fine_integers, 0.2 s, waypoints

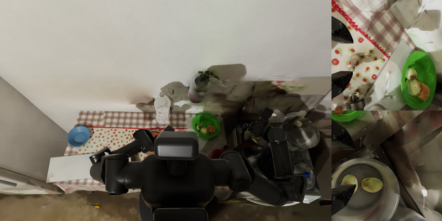R 340 -520 220, 33 -24 -91, -59 -81 0, 68. L 364 -7 64, 42 -47 -77, -79 -61 -6, 54. Camera -155 39 1399, 49 -1 -87, -2 -100 -1
33984,-51960,21999,28091,-9085,6028,6764,36449,-716,6437,24525,-12322,9136,5448

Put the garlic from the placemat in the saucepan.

35574,-45600,21535,28307,-7940,6701,6254,36572,1883,7631,24605,-11887,9272,5496
